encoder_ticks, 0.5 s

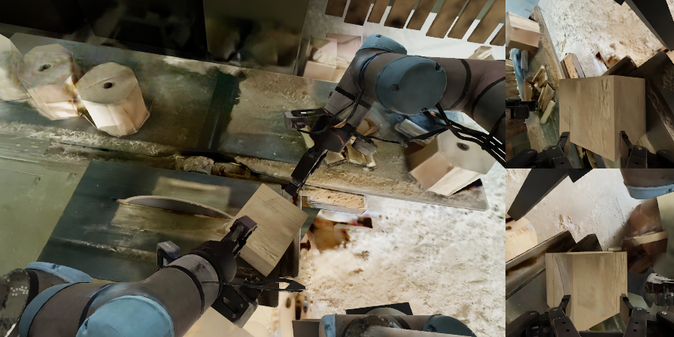R joints 84 -91 112 -77 -67 -59, 330 -148 215, -46 45 -77, -56 53 64, 62. L joints -9 -117 147 -145 -57 -136, 226 -21 213, 49 -43 -76, -54 53 -65, 61. Camera 89 4 746, 48 -10 -87, -10 -99 6
2999,1010,3321,1174,1286,1376,62,1948,718,3716,399,1400,495,61

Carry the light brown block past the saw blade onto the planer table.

3018,1040,3323,1167,1292,1366,62,1928,771,3728,333,1419,457,62
